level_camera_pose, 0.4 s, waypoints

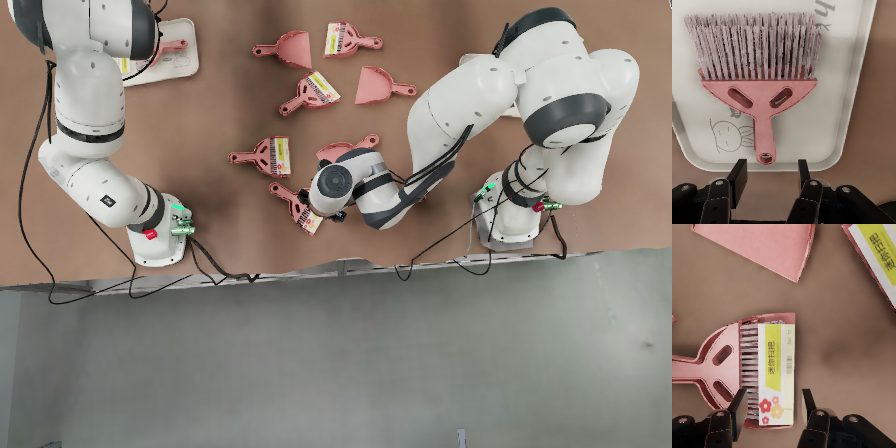R -57 1092 279, -14 99 8, 87 16 -46, 51. L -572 1065 875, 36 93 9, -19 -2 98, 48. Camera 1161, -1 98 22, 100 1 0
R486773320486599508587516454051 L357766469536593509481498598048

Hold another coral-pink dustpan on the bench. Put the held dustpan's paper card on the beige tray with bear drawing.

L358760466537593507480500598048
